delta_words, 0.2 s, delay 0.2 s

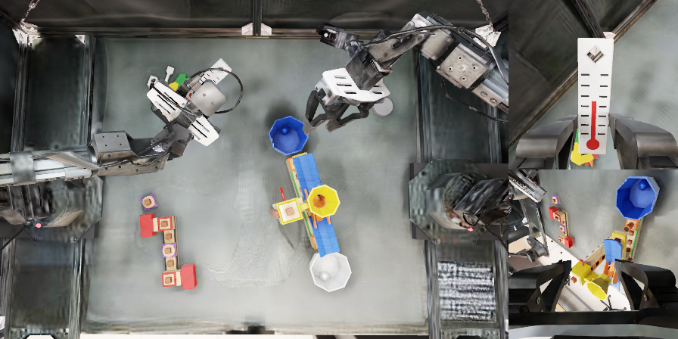R 122 608 137, -49 76 -43, 78 60 17, 55. L -111 711 240, 24 63 74, 70 41 -58, 30. Camera 864, 1 100 10, 100 -1 0

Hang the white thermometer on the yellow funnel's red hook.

R left 43 down 4 away 44 tipnear 21 cw 18 tipright 1 open 1 L right 60 up 27 near 47 tipaway 6 cw 10 tipright 8 close 13
